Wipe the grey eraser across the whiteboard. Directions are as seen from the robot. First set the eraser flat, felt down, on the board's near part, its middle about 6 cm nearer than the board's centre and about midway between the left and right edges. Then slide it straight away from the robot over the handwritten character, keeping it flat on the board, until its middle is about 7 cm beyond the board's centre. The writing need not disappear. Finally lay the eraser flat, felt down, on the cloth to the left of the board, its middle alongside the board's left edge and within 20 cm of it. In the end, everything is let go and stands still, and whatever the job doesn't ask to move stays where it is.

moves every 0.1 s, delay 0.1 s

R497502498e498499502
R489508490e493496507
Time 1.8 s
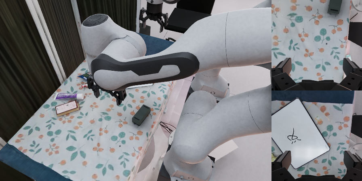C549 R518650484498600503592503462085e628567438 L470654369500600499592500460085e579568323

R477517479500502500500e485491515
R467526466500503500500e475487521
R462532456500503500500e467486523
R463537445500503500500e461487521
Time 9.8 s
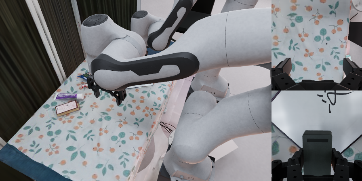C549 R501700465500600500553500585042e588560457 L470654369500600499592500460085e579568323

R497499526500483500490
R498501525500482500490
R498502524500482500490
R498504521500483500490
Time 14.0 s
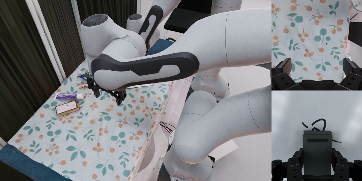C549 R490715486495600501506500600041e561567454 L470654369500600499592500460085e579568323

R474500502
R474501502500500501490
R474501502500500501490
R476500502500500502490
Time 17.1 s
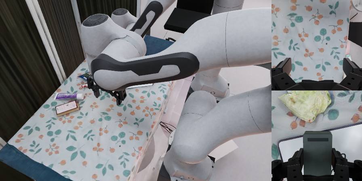C549 R471700466490599501506500600042e565565451 L470654369500600499592500460085e579568323

R509499467
R509498467
R510498467
R510498468
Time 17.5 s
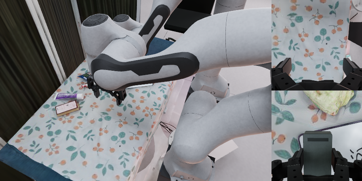C549 R473700454491600501507500600042e568564449 L470654369500600499592500460085e579568323

R509499467
R508498467
R509501468
R509504469
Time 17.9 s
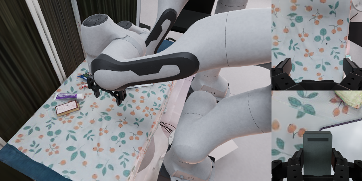C549 R477700439491600501507500600042e569564446 L470654369500600499592500460085e579568323

R508512474
R505517480
R502513491
R501512495500500499490
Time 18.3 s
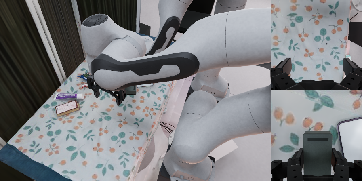C549 R479707431491600501507500600042e566565443 L470654369500600499592500460085e579568323

R501512497
R501517496
R499510498
R500506500
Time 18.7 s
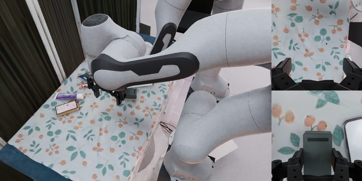C549 R480712429492600501506499600042e562567441 L470654369500600499592500460085e579568323

R500505501
R501508500
R500507499
R500505499
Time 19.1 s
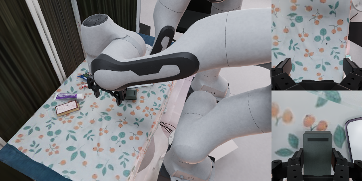C549 R480715429492600501506499600042e560568440 L470654369500600499592500460085e579568323

R500503500
R500503501
R499502500
R500502500
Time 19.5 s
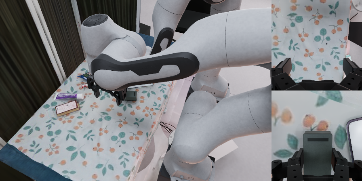C549 R479716430492600501506500600042e559569440 L470654369500600499592500460085e579568323

R500502500
hold
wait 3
R500501500500500500531
R500501500500500500531
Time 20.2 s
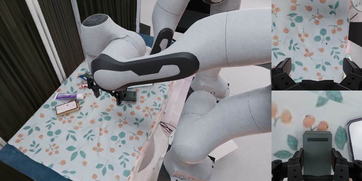C549 R479717430491600501506500600041e558569439 L470654369500600499592500460085e579568323

R500500500500500500531
R500499500500500500523
R500487500500500500514
R501477500500500499505
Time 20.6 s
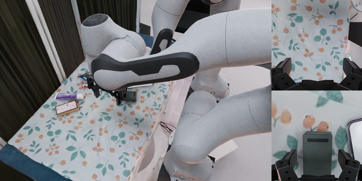C549 R479716429491600501506500600072e561568440 L470654369500600499592500460085e579568323

R502459500499500496506
R503451500500500494506
R501456501500500494511
R501467502500500495507
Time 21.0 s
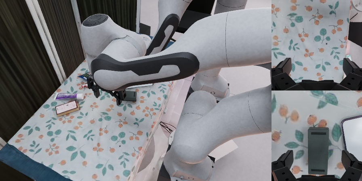C549 R479696429498600500506500600083e570564445 L470654369500600499592500460085e579568323

R501488501500500497500
R500497500
R501501500
hold
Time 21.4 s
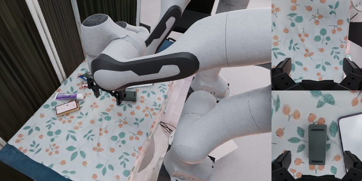C549 R480694429500600500506500600085e573563446 L470654369500600499592500460085e579568323

hold
hold
hold
hold
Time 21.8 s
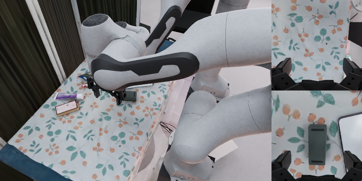C549 R479694429500600500506500600085e573563446 L470654370500600499592500460085e579568323

hold
hold
hold
hold
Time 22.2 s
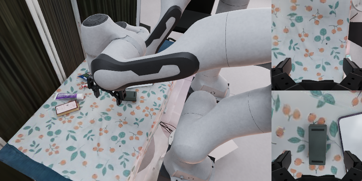C549 R479694429500600500506500600085e573563446 L470654370500600499592500460085e579568323

hold
hold
hold
hold
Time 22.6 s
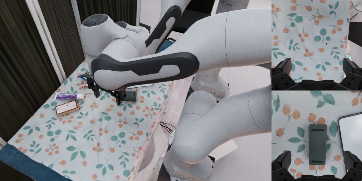C549 R479694429500600500506500600085e573563446 L470654370500600499592500460085e579568323

done
